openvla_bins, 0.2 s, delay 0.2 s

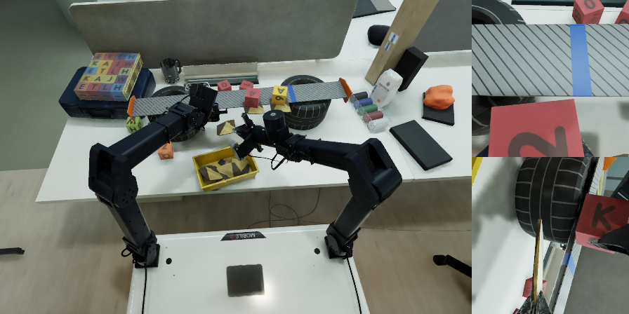R 0 -93 893, -75 -22 63, -36 -67 -65, 0. L -117 -156 906, -6 -25 97, 100 -9 4, 45. Camera 858, -3 -55 -84

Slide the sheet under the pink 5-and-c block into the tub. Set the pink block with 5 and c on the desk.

126 150 128 117 136 109 0 114 144 129 129 130 132 88
